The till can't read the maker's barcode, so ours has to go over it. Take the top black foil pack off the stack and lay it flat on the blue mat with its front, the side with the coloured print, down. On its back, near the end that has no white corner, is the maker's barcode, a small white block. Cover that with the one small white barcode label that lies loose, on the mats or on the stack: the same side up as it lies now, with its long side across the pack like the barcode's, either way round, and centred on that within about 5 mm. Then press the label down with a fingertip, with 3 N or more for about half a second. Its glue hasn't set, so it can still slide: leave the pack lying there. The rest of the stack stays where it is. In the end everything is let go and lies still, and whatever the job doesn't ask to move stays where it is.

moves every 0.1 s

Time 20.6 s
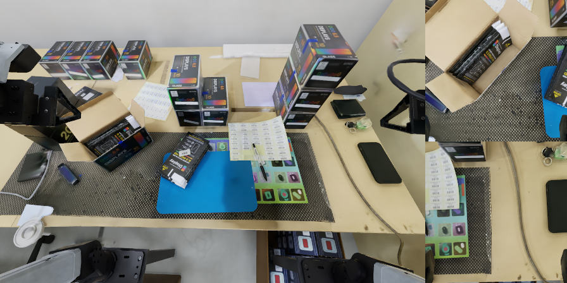C559 R593567301501591542600501495098 L415565308502587550600501495098

L513508502498507502460
L525516504496515503460
L523516504496514503463
L524517506496516504483
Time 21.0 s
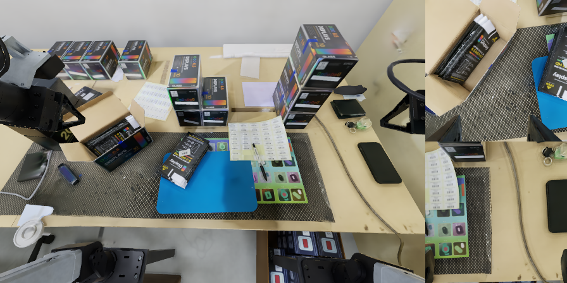C559 R593567301501591542600501495098 L422569308507589545599501484047

L527519509496519505492
L523517508497516505500
L525519509497518505500
L527520509497520506500
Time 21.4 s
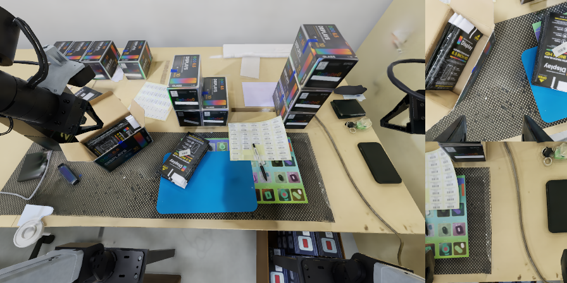C559 R593567301501591542600501495098 L430574309511591539594503467043

L521516509498516505500
L525519509497518505500
L527521509496520506500
L521517508497517505500
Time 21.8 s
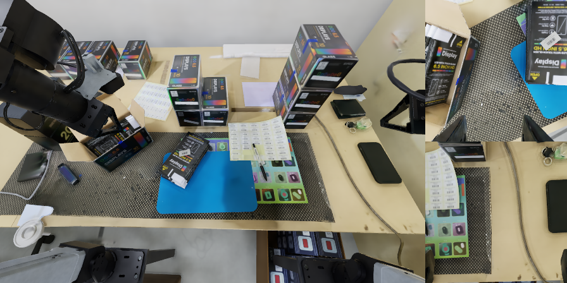C559 R593567301501591542600501495098 L439580311513594533587505450043

L525521507496519505500
L527523507496520505500
L522519506497517504500
L525523506496519505500
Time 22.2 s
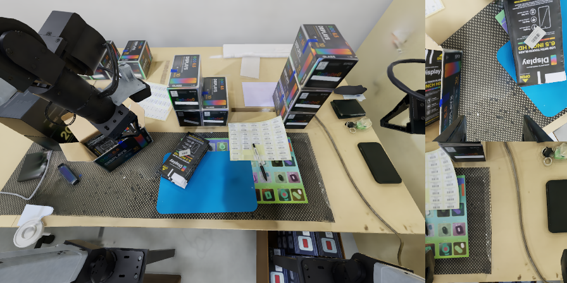C559 R593567301501591542600501495098 L447586313515595526577505436043

L526525506496521505500
L521521505496517504500
L525524505495519504500
L526526505495521505500
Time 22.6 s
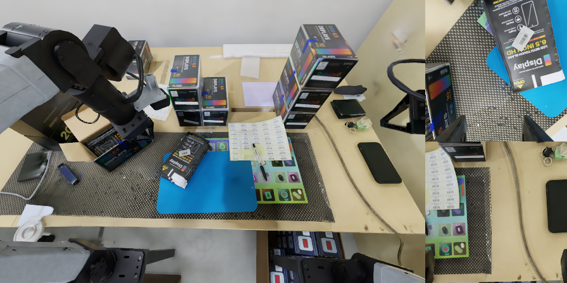C559 R593567301501591542600501495098 L454592314514597518565505424043

L521521504496517504500
L523523505496520504500
L523524506497521503500
L519519506498518503500
